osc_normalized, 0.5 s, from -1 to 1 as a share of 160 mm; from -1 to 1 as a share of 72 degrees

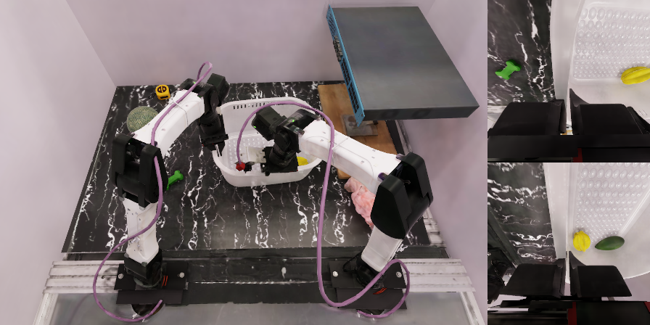R 275 -83 131, 9 13 -99, 99 12 11, 3. L 355 120 120, 10 -6 -99, 16 -98 8, 4. Camera -116 24 852, 50 2 -86, 0 -100 -2

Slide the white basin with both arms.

[-0.049, 0.428, 0.002, 0.001, -0.003, -0.056, 1.00, 0.038, 0.387, 0.007, 0.005, -0.004, -0.063, 1.00]
